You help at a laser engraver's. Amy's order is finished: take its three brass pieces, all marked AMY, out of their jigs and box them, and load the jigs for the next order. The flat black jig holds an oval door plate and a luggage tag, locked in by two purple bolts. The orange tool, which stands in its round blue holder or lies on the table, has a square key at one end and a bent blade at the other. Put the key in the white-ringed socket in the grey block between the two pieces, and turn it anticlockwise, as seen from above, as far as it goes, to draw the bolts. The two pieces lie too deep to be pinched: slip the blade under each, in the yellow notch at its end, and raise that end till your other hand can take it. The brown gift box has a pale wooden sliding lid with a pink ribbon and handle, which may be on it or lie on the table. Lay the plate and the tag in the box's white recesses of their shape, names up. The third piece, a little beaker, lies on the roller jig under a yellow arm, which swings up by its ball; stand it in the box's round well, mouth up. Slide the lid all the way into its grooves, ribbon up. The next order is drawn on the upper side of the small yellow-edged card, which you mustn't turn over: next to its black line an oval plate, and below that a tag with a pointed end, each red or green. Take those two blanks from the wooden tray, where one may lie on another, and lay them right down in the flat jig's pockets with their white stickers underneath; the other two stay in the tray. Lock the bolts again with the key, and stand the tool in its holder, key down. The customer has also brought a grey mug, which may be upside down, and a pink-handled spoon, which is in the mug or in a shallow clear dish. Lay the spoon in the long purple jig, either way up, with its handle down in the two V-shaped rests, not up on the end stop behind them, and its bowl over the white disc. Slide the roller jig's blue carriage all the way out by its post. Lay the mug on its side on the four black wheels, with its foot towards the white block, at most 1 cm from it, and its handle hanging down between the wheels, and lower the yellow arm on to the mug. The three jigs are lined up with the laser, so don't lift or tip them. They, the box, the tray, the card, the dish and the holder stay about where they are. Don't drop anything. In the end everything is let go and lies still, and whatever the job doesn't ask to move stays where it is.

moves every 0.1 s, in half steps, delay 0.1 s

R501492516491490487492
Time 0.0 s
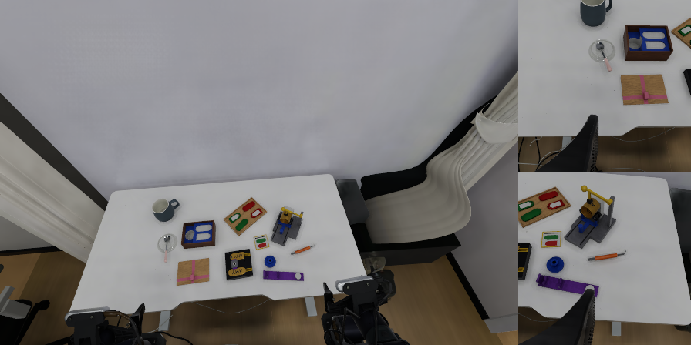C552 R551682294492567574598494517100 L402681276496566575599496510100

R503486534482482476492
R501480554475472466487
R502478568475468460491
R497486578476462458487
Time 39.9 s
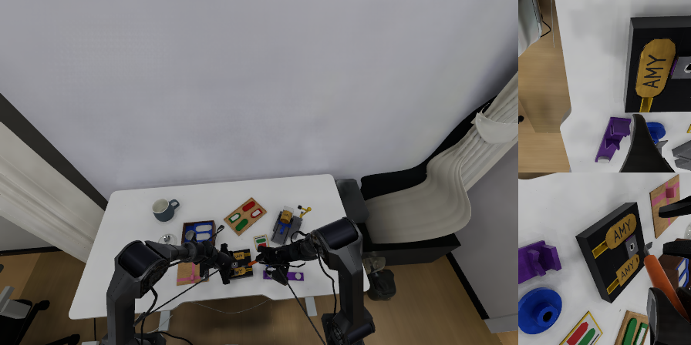C552 R488736325430571508431429515012 L467748321537593506485500599041

R514558503539476485490
R508548501523486492490
R500536500510492499490
R496518498
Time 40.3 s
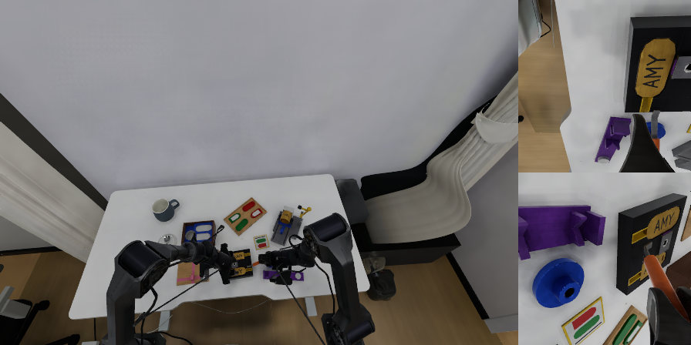C552 R492746327435574516424436487012 L467747321537593506485500599041

R494506497
R494498499
R494498499
R494498499
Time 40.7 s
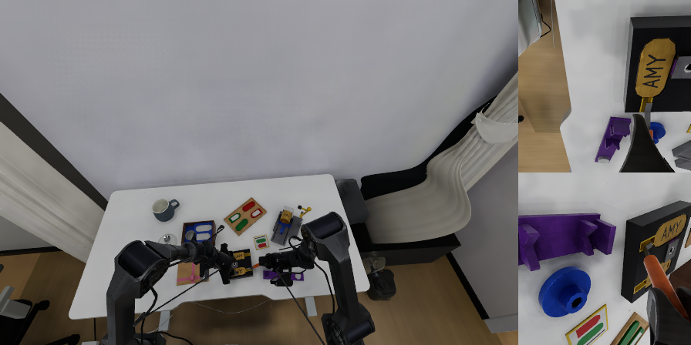C552 R492748326435574515424436486012 L467747321537593506485500599041

R494498499
R496498500
hold
hold
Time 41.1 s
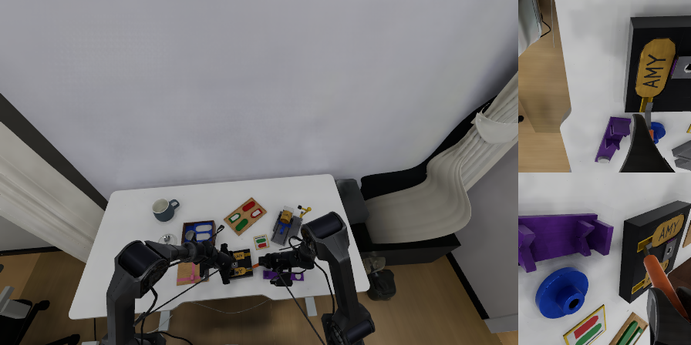C552 R491747326434574515425435486012 L467747321537593506485500599041

hold
hold
R502500502496498498490
R502500504492494497490
R504500504494494496490
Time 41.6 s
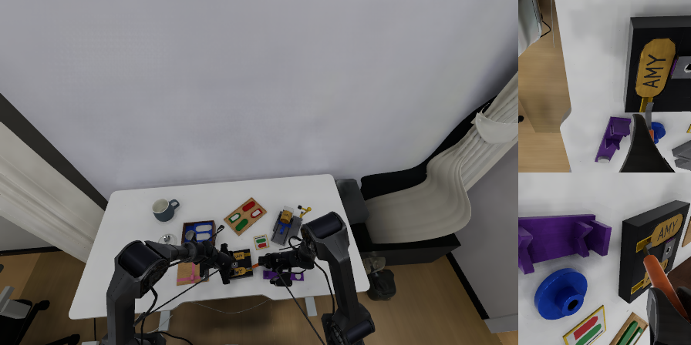C552 R491747325433573514425435487012 L467747321537593506485500599041

R506500504496494496490
R508500505
R505500508
R505498508
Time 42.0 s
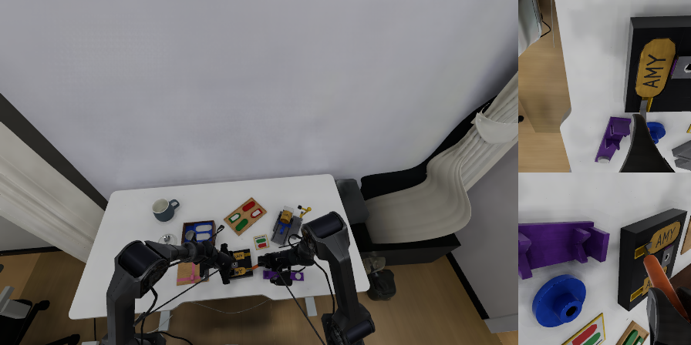C552 R490748325434574509425435487012 L467747321537593506485500599041

R505498508
R505498506
R501498506
R500498504
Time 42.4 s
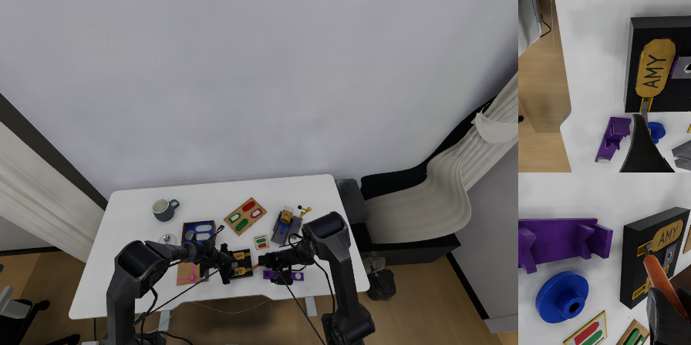C552 R491748325434575509425436486012 L467747321537593506485500599041

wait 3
R500504500
R500506500
R500508500
R500512498
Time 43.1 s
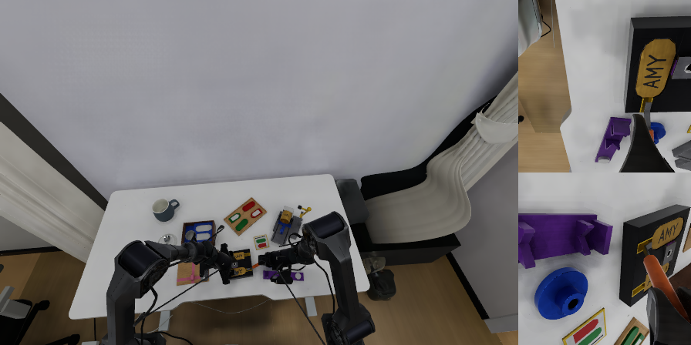C552 R491747326434575510425436486012 L467748321537593506485500599041

R500512498
R500510498
R500510496
R500510496
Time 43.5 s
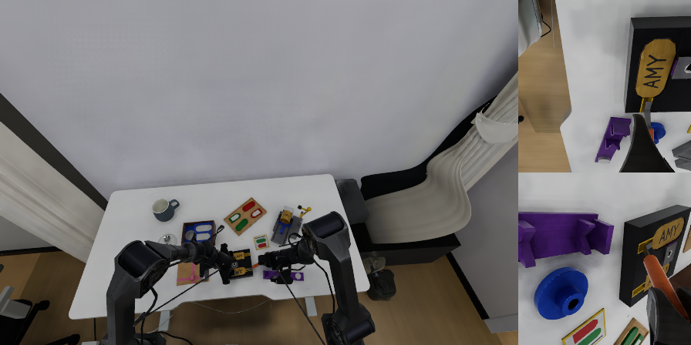C552 R491748326434575510425436485012 L467748321537593506485500599041

R502510496
R502510496
R502508496
R502508496
R504506496
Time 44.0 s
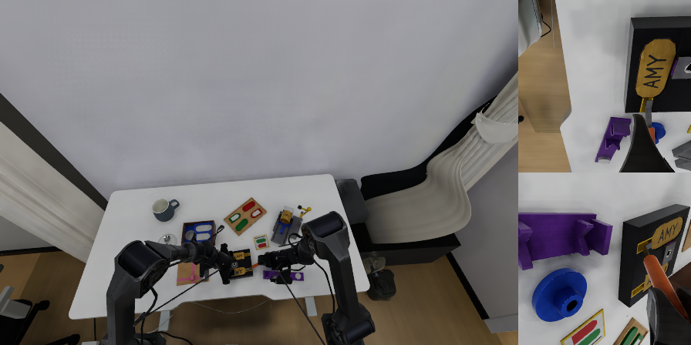C552 R491748326433574510426435486012 L467748321537593506485500599041

R504506496
R504506496
R504506496
R504506498
R502504498
R502504498
hold
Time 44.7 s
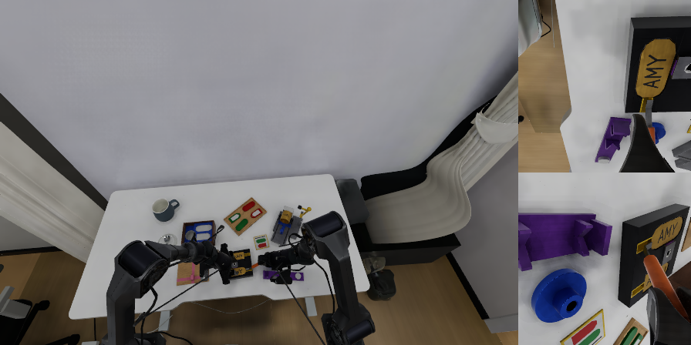C552 R490748326433574510426434486012 L467748321537593506485500599041

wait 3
R498510498
R494516496
R498514498
R502514496
R504512496
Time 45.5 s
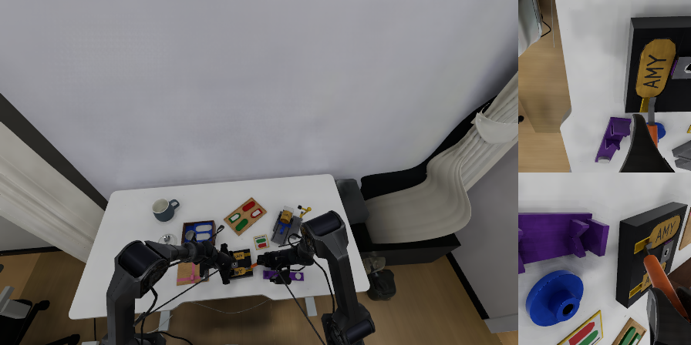C552 R489748326432572511427433486012 L467748321537593506485500599041

R504512496501498494490
R506512497501498494490
R506512497499498494490
R506512497499500494490
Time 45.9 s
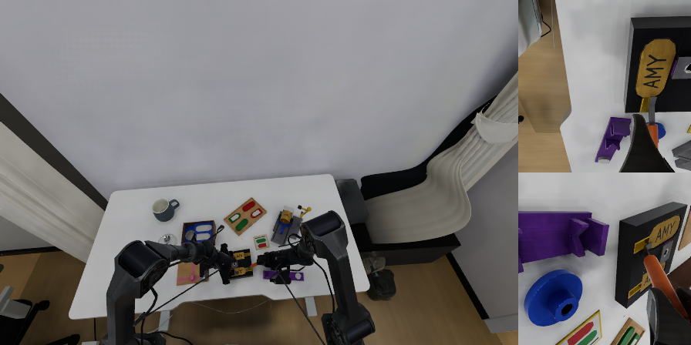C552 R489748326431572511427433485012 L467748321537593506485500599041

R506512495499500494490
R506512495499500494490
R506512497499500494490
R506512495499500494490
R506512495499500494490
R506512495499500494490
R508506497499500494490
R508500497499500494490
R510494497499500494490
R512488497499500494490
R510488499
R506490499
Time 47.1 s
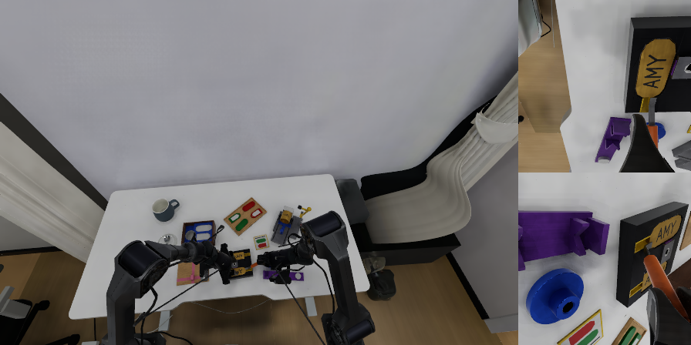C552 R490748327433573511426434486012 L467748321537593506485500599041

R502490498
R502490498
R502490500
R502490500
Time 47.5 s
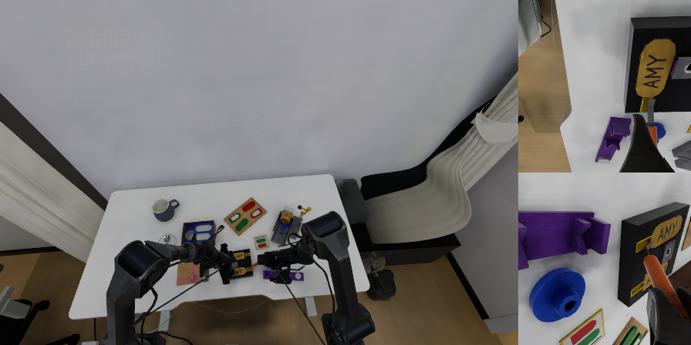C552 R490748327433574510426435486012 L467748321537593506485500599041

R500492500
R498492500
R498494498
R498496498
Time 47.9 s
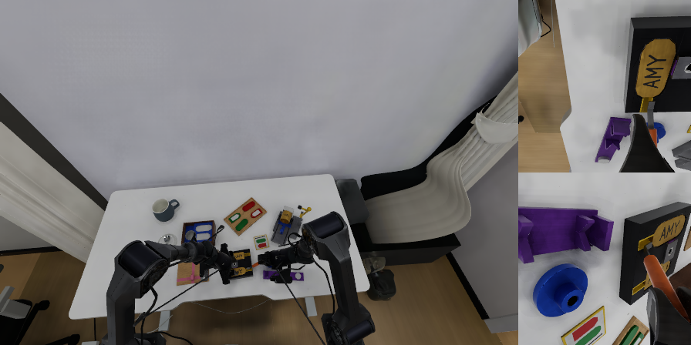C552 R491748327435575511424436485012 L467748321537593506485500599041

R498496498
R498496500
R496496500
R496496502
R496498502
R496498502
R498498502
R498498502
R498502500
R498508500498498502490
R498508500
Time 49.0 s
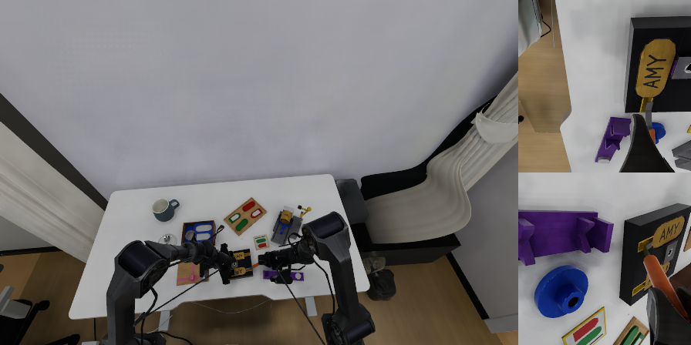C552 R491748326435575510424436486012 L467748321537593506485500599041

R500506500
R500506496
R500504496
R501506494
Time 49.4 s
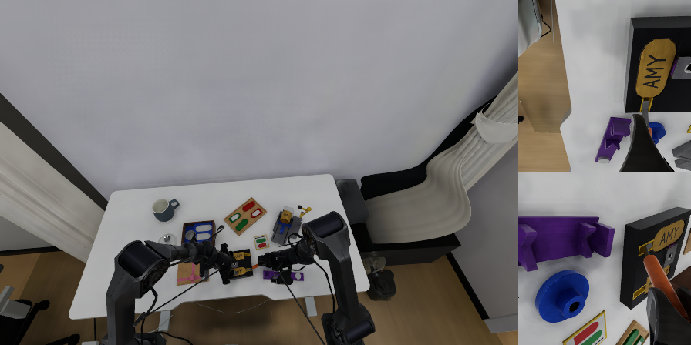C552 R491748326434575509425436485012 L467748321537593506485500599041

R499504494
R498504496
R498504496
R498508498
R496512500
R496516500
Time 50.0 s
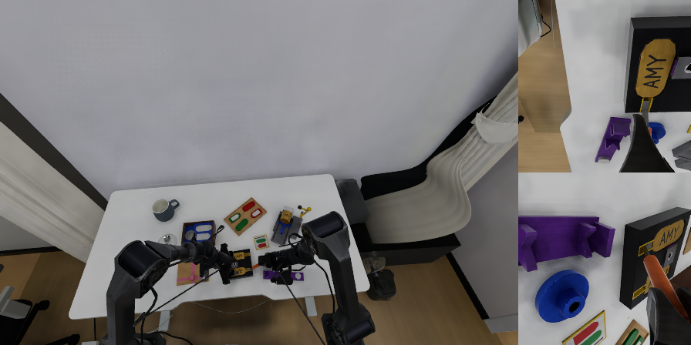C552 R491748325434575509425436486012 L467748321537593506485500599041

R496518502
R498514500
R498510500
R498508500
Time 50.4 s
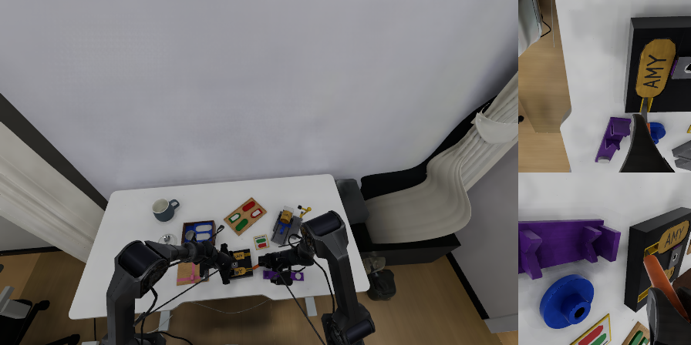C552 R491750325434575510425435487012 L467748321537593506485500599041

R498508500
R498508500
R498506500
R500504500
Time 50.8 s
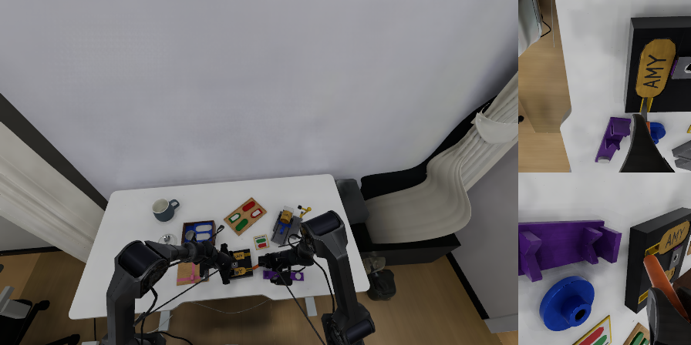C552 R491750325434574509425435487012 L467748321537593506485500599041

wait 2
R496502500
R492502499
R488502497
R488502497
R488502497
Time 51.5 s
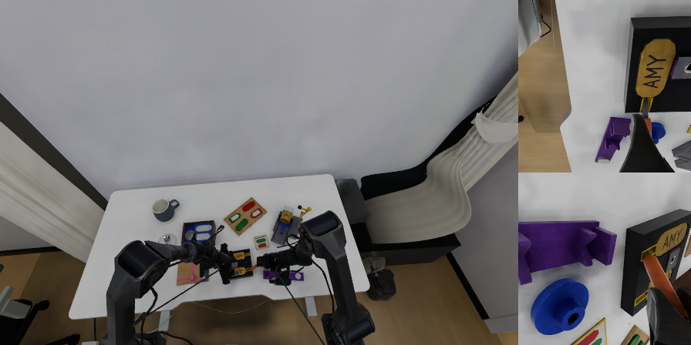C552 R489750325433574509426435485012 L467748321537593506485500599041

R490502497
R494502497
hold
R504496500
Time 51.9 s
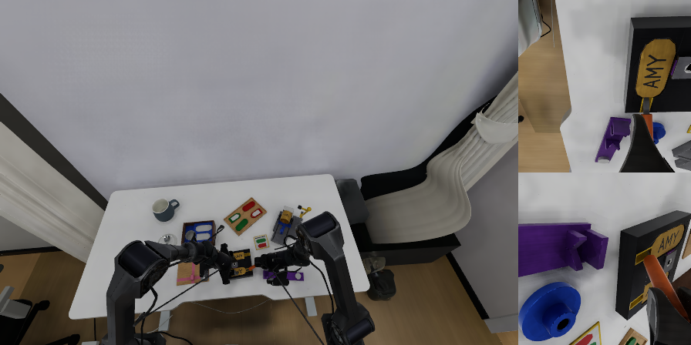C552 R487750325433574509426435485012 L467748321537593506485500599041

R506490503
R506486503
R508480503
R506476503
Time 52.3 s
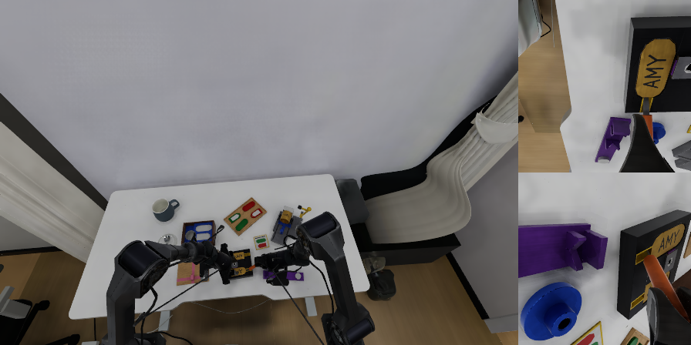C552 R487750325434575509425435486012 L467748321537593506485500599041

R504474500
R504478500
R502482500
R502484502
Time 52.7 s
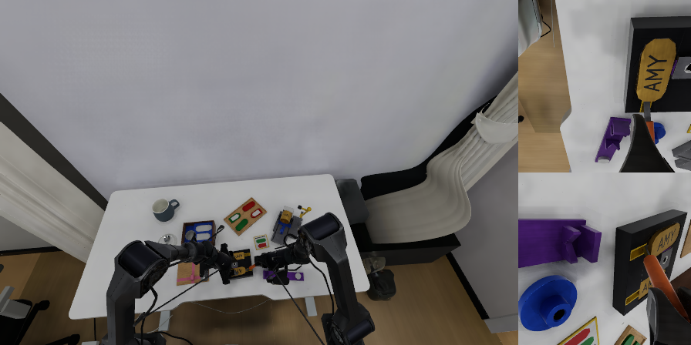C552 R488748325435575508425436485012 L467748321537593506485500599041

R502486502
R502486502
R502486502
R502490502
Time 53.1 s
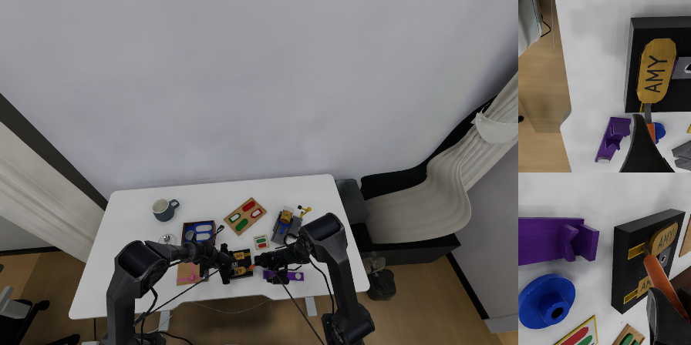C552 R487747325434575508425436485012 L467748321537593506485500599041

R502494502
hold
hold
hold
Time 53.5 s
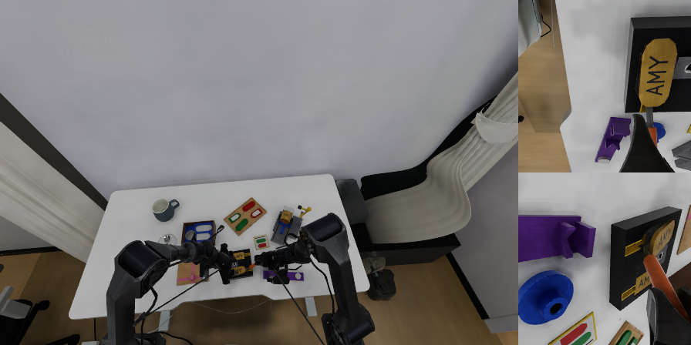C552 R488746325434575509425436485012 L467748321537593506485500599041

hold
L512524503500498500500
L521550508500494500500
L525560508
L525558508
L523544508
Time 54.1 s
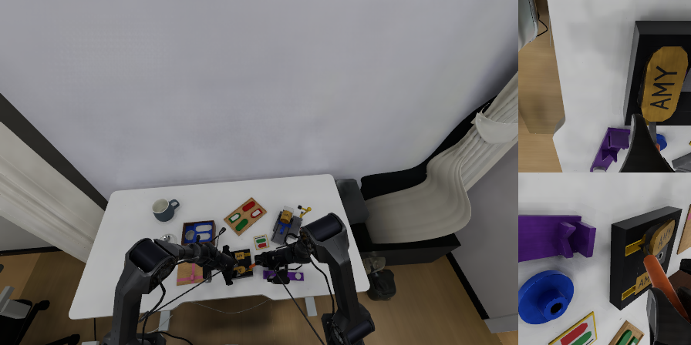C552 R488746325434575509425436486012 L468754322537593507481500598041

L522536506
L516522503
L510514501
L508508501
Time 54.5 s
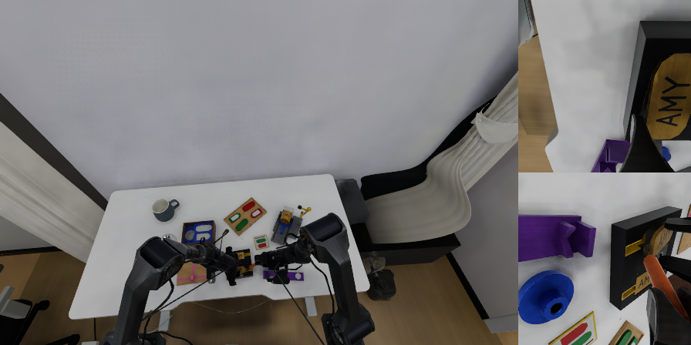C552 R488746325434575509425436486012 L470759323537593507481500598041

L508506501
L506506501
L506506499
L504506498
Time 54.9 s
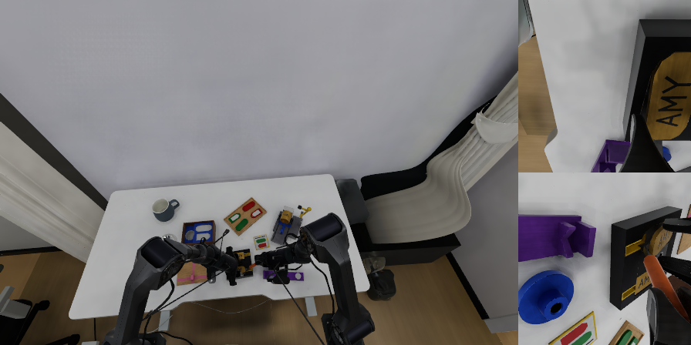C552 R488746325434575509425436486012 L471759323537593507481500598041

L504504498
hold
hold
L500500500500498500494
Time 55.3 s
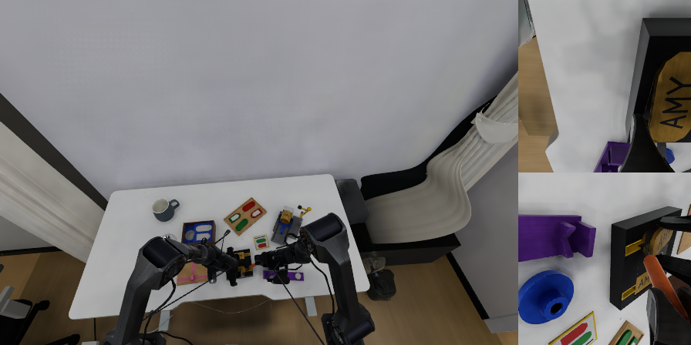C552 R488746325434575509425436486012 L471760323537593507482500598041

L500500500500498500494
L500500500500500500488
L498500500500500500488
L498500500500500500488
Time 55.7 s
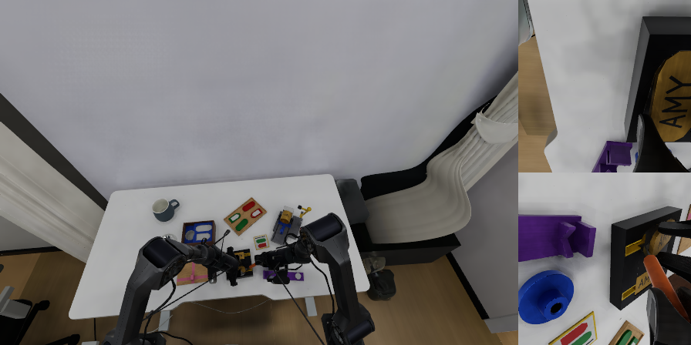C552 R488746325434575509425436486012 L471760323537593507481500598031

L500500500500500500488
L498500500500500500494
L498500500500500500494
L498500500500500500494
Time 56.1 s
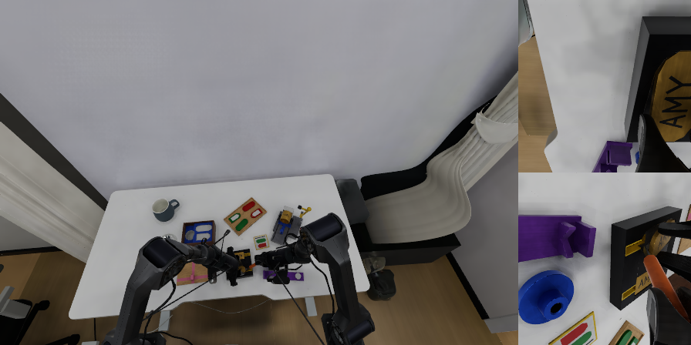C552 R488746325434575509425436486012 L472760323537593507481500598030

L500500500500500500504
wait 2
L498486500
L498474498
L489452509
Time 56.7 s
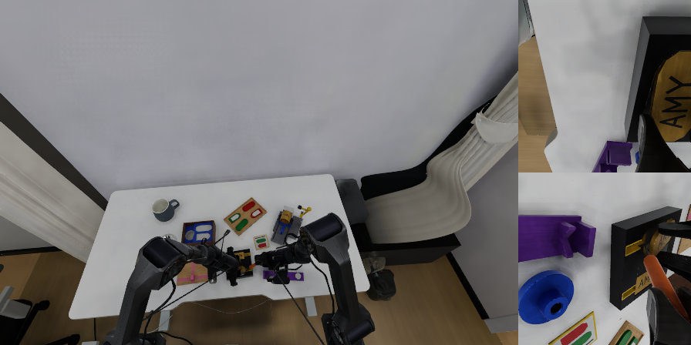C552 R488746325434575509425436486012 L471759323537593507481500598030

L478434520502500500500
L451440552506500499500
L425454582510502499500
R509494507 L407464600514504499500
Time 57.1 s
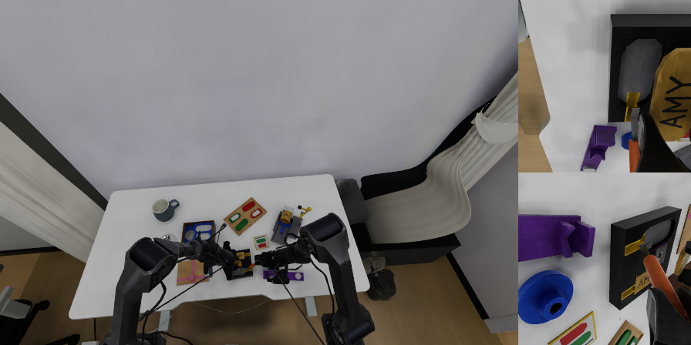C552 R488746326434575509425436486012 L468752326536593509481498598030

R519486516 L406462612516506499500
R514488547 L408460615516508499500
R504496575 L408460613516508501500
R497506586 L406464608514508501500
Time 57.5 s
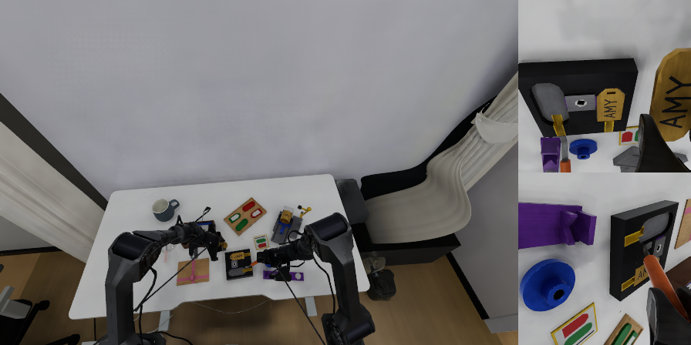C552 R489744329433574509426434486012 L450747347537591517481490598030

R497516578 L405472604514508503500
R502526548499500494490 L416484591510508503500
R504528528499500494490 L427492578510508503500
R505524512 L456514546506506501500
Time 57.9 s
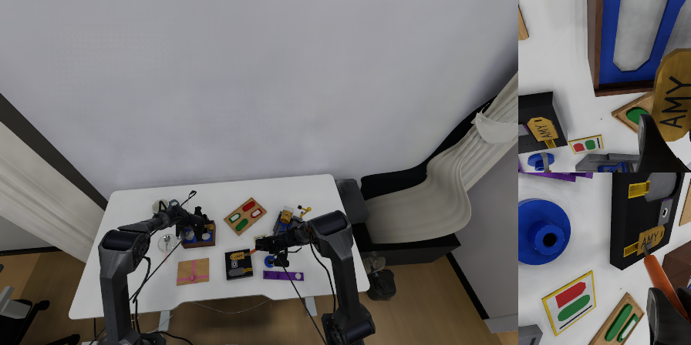C552 R488744340433573508426434485012 L436744363537590523483482597030

R505516510 L480532522502506500500
R505512510 L495526508
R505510510 L502510504
R505512508 L501494508
